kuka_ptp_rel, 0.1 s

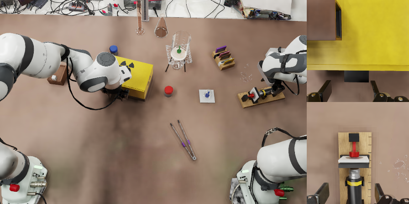R joints 5 -3 -16 -151 1 148 -119, 420 -612 126, 0 0 -100, 97 26 0, 73. L joints -28 19 -19 -132 18 151 -46, 367 144 72, 5 0 -100, -25 -97 -1, 63. Camera -198 -30 1184, 44 -1 -90, 2 -100 2

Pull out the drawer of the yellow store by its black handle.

L: PTP_REL {A1 -0.08, A2 0.13, A3 0.11, A4 0.03, A5 0.06, A6 0.10, A7 -0.04}
L: GRIP(62.8)
